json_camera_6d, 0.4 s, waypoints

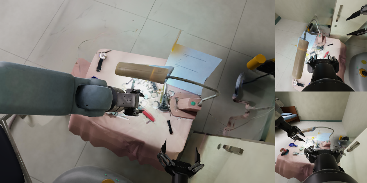R 151 179 693, 19 -64 75, 97 24 -4, 104. L 20 47 771, 45 10 89, -8 99 -7, 51. Camera 949, 0 -27 -96
{"right": {"position": [0.151, 0.179, 0.693], "rotation": [0.149, -0.734, -0.663, 0.971, 0.236, -0.042], "gripper": 0.104}, "left": {"position": [0.020, 0.047, 0.771], "rotation": [0.891, 0.038, -0.453, -0.080, 0.994, -0.074], "gripper": 0.051}}

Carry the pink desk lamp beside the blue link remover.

{"right": {"position": [0.151, 0.179, 0.693], "rotation": [0.149, -0.734, -0.663, 0.971, 0.236, -0.042], "gripper": 0.104}, "left": {"position": [0.152, -0.005, 0.697], "rotation": [0.742, 0.205, -0.638, -0.247, 0.969, 0.024], "gripper": 0.051}}
